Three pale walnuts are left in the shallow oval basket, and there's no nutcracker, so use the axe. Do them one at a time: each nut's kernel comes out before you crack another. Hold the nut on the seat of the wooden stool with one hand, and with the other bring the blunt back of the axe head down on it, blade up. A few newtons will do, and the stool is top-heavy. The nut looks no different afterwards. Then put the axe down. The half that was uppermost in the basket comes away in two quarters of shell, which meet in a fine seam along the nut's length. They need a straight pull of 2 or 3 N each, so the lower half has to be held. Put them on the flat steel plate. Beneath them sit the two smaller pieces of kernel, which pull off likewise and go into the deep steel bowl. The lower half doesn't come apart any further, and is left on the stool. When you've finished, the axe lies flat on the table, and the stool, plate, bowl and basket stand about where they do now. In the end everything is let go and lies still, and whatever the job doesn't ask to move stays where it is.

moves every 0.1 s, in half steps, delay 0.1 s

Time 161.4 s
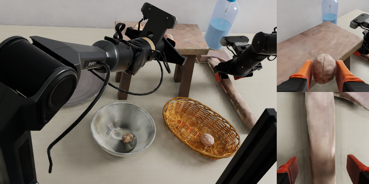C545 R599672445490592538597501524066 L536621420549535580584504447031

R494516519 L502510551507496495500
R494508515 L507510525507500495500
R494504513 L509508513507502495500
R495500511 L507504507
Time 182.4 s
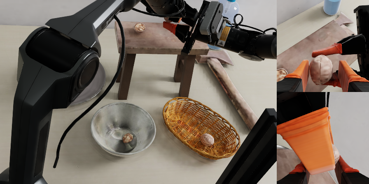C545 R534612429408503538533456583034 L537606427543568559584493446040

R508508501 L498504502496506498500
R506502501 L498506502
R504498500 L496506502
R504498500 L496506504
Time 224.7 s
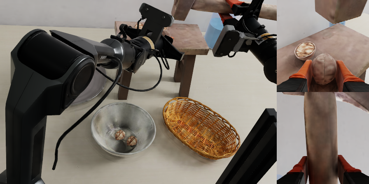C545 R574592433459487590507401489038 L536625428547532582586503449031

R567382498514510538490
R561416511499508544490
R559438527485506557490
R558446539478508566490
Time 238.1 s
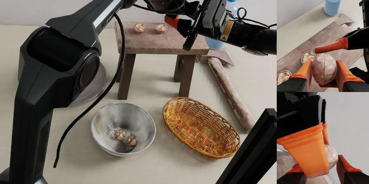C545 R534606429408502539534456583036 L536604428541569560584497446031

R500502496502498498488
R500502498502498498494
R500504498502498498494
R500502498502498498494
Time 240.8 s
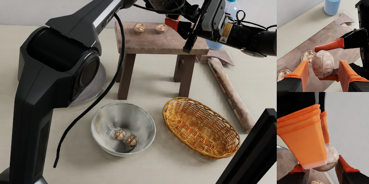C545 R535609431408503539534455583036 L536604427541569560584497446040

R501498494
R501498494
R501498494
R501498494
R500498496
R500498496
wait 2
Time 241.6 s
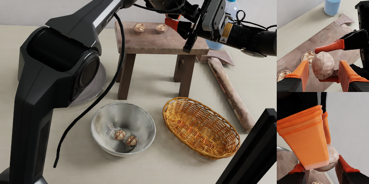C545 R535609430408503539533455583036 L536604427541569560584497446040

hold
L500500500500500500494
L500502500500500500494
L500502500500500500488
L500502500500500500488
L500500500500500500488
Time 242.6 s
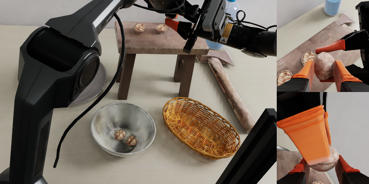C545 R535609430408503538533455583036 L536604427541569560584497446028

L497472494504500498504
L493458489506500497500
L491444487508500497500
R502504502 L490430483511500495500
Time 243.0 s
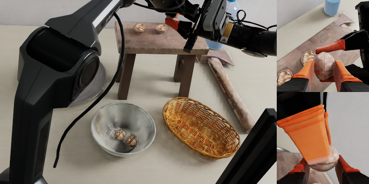C545 R535608429407501538533455583036 L536603427541569560584497446028

R502510504 L488416481513498493500
R503514508496504498500 L484398478517498492500
R503520510494504495500 L483382476521498490500
R501516508 L459440489510496497500
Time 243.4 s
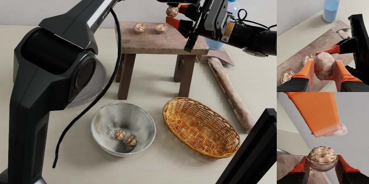C545 R535607429407501538533454583036 L535589424544563564584497446028

R501512508 L437506503497492506500
R499510508 L402560515486486513500
R499510508 L381590517480484514500
R499508506 L370596507479482512500
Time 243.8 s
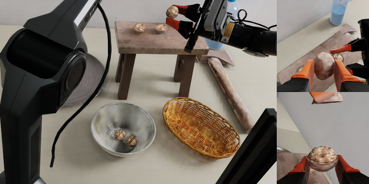C545 R535608429407502537532454583036 L524591425538566565587499450028

R499508506 L369592501481482510500
R499508506 L372586489483482508500
R499508506 L375586482483482506500
R499508506 L384592477481480506500
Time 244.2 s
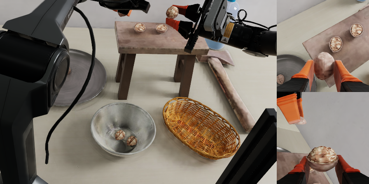C545 R535608429407502538532454583036 L500609424526577559592499461028

R499506506 L392598476481480506500
R500504504 L408610481479478506500
L419618489479478506500
L436630501477476507500
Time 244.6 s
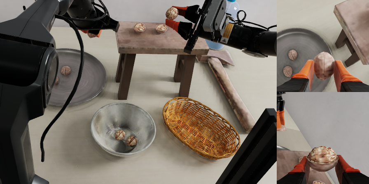C545 R535609430408503538533455583036 L484626420518584552596497472028

L442646512473474511500
L448658518470474513500
L451662523470472513500
L458650519475476511500
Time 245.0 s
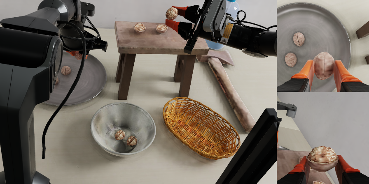C545 R535609430408503538533455583036 L477649422507591540599499485028

L462638516479478510500
L475606511487486507500
L483586508493492505500
L489560507
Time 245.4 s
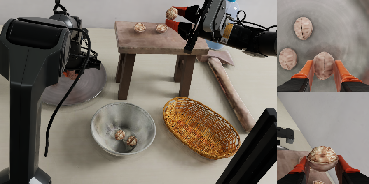C545 R535609430408503538533455583036 L473668424500595531600501495028

L492550501
L494538495
L495530493
L495520491
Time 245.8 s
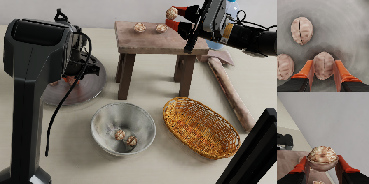C545 R535609430408503538533455583036 L473673425500595532600502495028

L497516492
L497514492
L495512491
L495512491
L495514491
L497514492
L497512492
L495512491
L495512491
L495512491
L497512492
L497512492
L495512491498500502514
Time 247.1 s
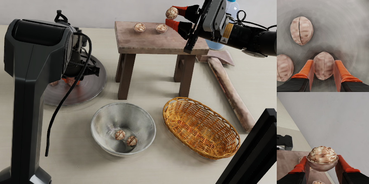C545 R535609430408503538533455583036 L473674425500595532600502496028

L495512491498500502513
L495512491498502502508
L497510492
L497480492
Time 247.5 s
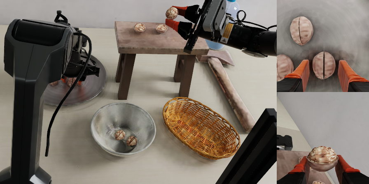C545 R535609430408503538533455583036 L473674425500595532600502496040

L497452490
L506402483504508498500
L516362480510516497500
L525342473517522494500
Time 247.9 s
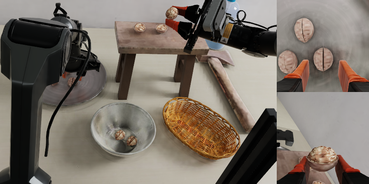C545 R535609430408503538533455583036 L474662424501594535600502492040

L530342469519524492500
L538350468519524490500
L541356473519526490500
L556366482521526492500
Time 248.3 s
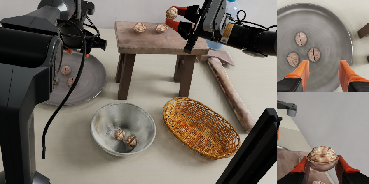C545 R535609430408503538533455583036 L479639421510589544598499480040

L572374488523526493500
L593388498523524493500
L606398506523524491500
L620410508523522491500
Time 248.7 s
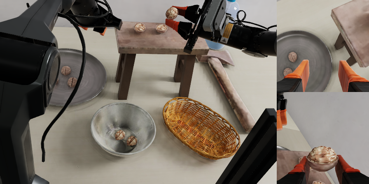C545 R535609430408503538533455583036 L493616422522580556593500464040

L630414507523520489500
L635418499524518487500
L633420497524518485500
L621434498520516486500
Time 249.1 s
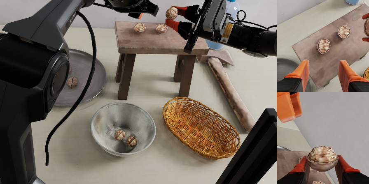C545 R535609430408503538533455583036 L514603422534571562589498454040

L611446499515514490500
L585486516502508498500
L561522533491504505500
L536548536487500509500
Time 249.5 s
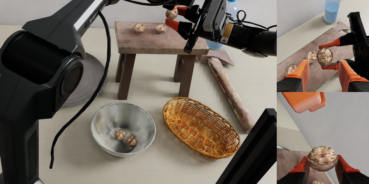C545 R535609430408503538533455583036 L534594423544564563584497445040

L519556530487500509500
L510546521491498507500
L504534515495498506500
L501524508
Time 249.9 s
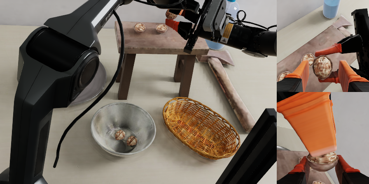C545 R535609430408503538533455583036 L536601427542568560584496446040

L501518508
L499514506
L499512506
L499510506
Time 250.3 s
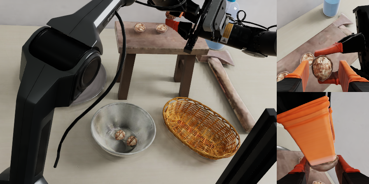C545 R535609430408503538533455583036 L537602427541569559584496446040

L497510506
L497510506
L497510506
L497510506
L497510506
L498508504
L500508502
L500506502
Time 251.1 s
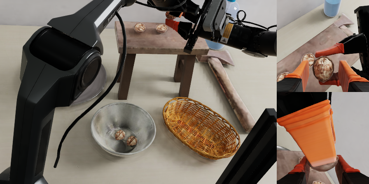C545 R535609430408503538533455583036 L537603428541569560584497446040

L500506502
L500506502
L498504500
L498504500
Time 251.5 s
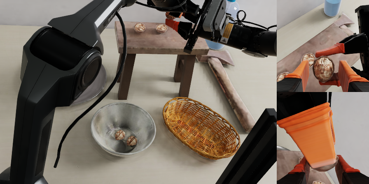C545 R535609430408503538533455583036 L537603428541569560584497446040

L498504500
hold
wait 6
L500498500500500498494
L500498500500500498494
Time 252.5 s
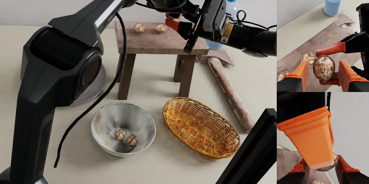C545 R535609430408503538533455583036 L536604428540570559584497446038

L502498500500500500488
L502498498500502500488
L500498498500502500488
L500496500500502500488
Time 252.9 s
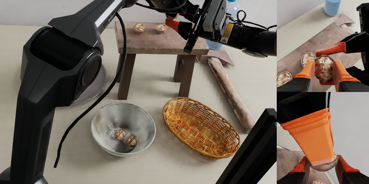C545 R535609430408503538533455583036 L537604428540570559584497446023

L500498500500500500488
L500498500500500500489
L500498500500500500494
L502496498500502500494
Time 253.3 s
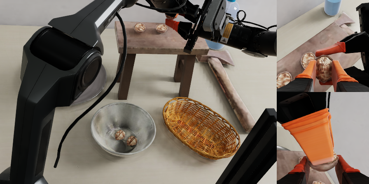C545 R535609430408503538533455583036 L537604428540570559584497446021

L500484496502502498494
L497470492504502496504
L493454487506500497500
L492438485509500495500
L490422481511500493500
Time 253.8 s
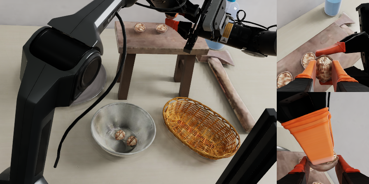C545 R535608430407502538533455583036 L536603428540569560584497446021

R504504502 L491408477513500491500
R504506502 L489394475515500490500
R502504500 L487402472513500493500
R502504500 L480462460500502500500
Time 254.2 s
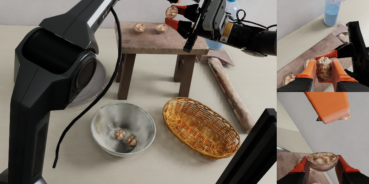C545 R535608430408502538533455583036 L535589425543563565584498446021

R502504500 L474516445491502507500
L462572423480502514500
R502504500 L454604406476502519500
R506498515498510502500 L449610398476502519500
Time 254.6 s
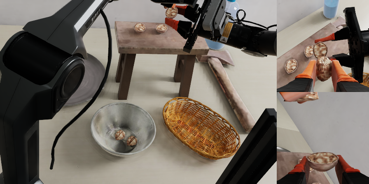C545 R535608430408502538533455583036 L529597414539571558584497446021

R509492529496520504500 L448608395480504520500
R517488546493534507500 L446604395480504518500
R522482555491544509500 L444604395482504518500
R526482553485546508500 L445610399482504518500
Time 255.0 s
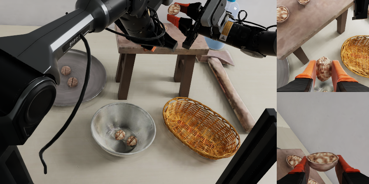C545 R538609438415503553547460579036 L520616395531582547584500445021

R531484548483546508500 L448614406480504518500
R534492540477544507500 L459620421478504518500
R535500532475542507500 L469626434478504520500
R532510520471538507500 L483634452475504521500
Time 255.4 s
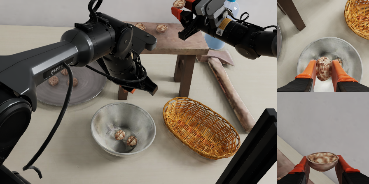C545 R543610446432510572568472568036 L512637380523591535582502443021

R529516509467534506500 L494642465473504523500
R523526495463530506500 L499642476473504521500
R516532484461526506500 L500634480478502518500
R508534479465520506500 L501608488487502511500
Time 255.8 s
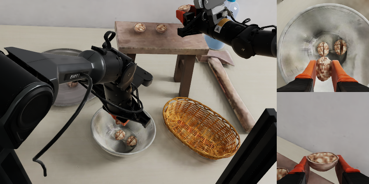C545 R548616447446525581581488558036 L511659375512597521581503441021

R505536476471514505500 L501586494493500505500
R500530482483506504500 L500560498
R497522488494502501500 L500546500
R495512491 L498532500
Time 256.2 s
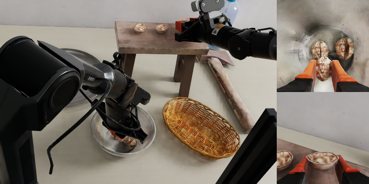C545 R549623444451535580585497553036 L511670374510598519581503441021

R493508495 L498524498
R492502499 L496516496
R492500501506498503500 L495516493
R492494499506498503500 L493516491496500504500
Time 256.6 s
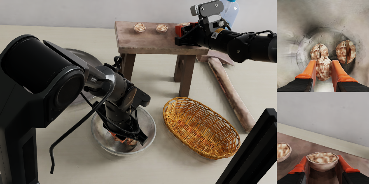C545 R549626444452537580585497553036 L512672375511597521581503441021

R492492499506498503500 L493516491494500503500
R490490499506498501500 L493516491494500503500
R490488499506498503500 L493514491493500505500
R492488499506496501500 L493516489493500505500
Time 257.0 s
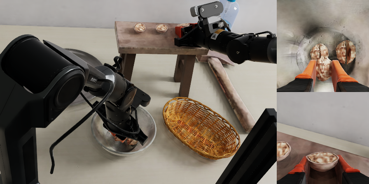C545 R550627444452537580585498552036 L512672375512597521581503441021

R492488499506496501500 L493516489493500505500
R490488499506496501500 L493514489493500505500
R490488499506498501500 L493514491494500503500
R490488499506498501500 L493514491494500503500
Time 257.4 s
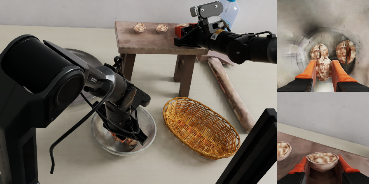C545 R549627444452537579585498553036 L512672375512597521581503441021

R492488499506498501500 L493514489493500505500
R492488499506498501500 L493514489493500505500
R492488499506496501500 L493516491493500505500
R492488499506496501500 L493514491494500503500
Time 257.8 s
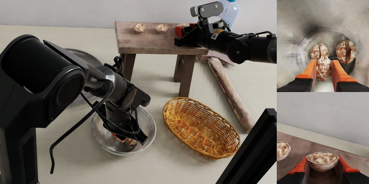C545 R549627444452537580585497552036 L512672375512597521581503441021

R492488499506498503525 L493514489494500503517
R490488499506498501525 L493514489493500505517
R490488499506498501515 L493512491496500504510
R492488499506498501500 L495508493
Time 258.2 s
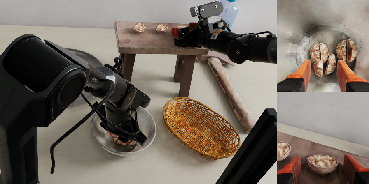C545 R549627444452537580585498553059 L512673375511597520581503441036

R497470490506496503500 L491482489
R502452482506496503500 L490454485
R512432463 L487412476
R520420450 L485384474
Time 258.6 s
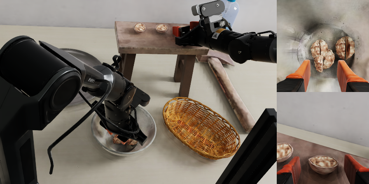C545 R550623442451536579585498553060 L511667374511597520581503441037

R527436441 L487380474
R529456437 L487390474
R524476444 L486414478
R522484452 L488432481496500504500
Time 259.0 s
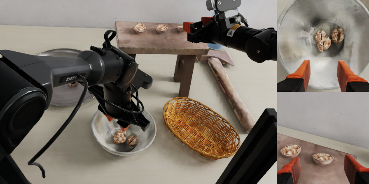C545 R555615433451535580585499553060 L509649371511597520581503441037

R514486465 L492452485
R507486473 L493464487
R502486484 L495478491
R499486490 L497486494
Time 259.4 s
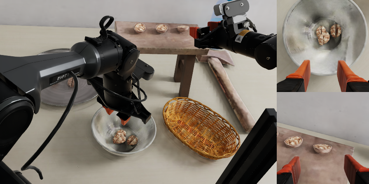C545 R558615429451535580585499553060 L508643369510598519581503441037

R497486494 L498492496
R495486493 L498492496
R497486494 L498492498
R497486494 L498492498
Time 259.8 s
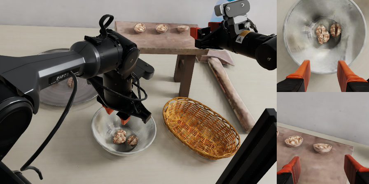C545 R558615429451535580585499553060 L508643369510598519581503441037

R497486494 L498492498
R495486493 L496494496
R497486494 L496494496
R495486493 L498494498
R497486494 L498494498
R497486494 L498494498
